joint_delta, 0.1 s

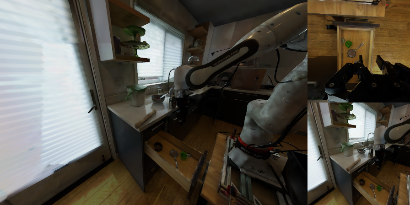R joints 9 -18 13 -145 11 118 12, 344 169 92, -19 4 -98, -4 100 5, 41. Camera 159 659 413, 63 -69 -36, -74 -68 1

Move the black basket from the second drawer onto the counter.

R484543498488509576546501
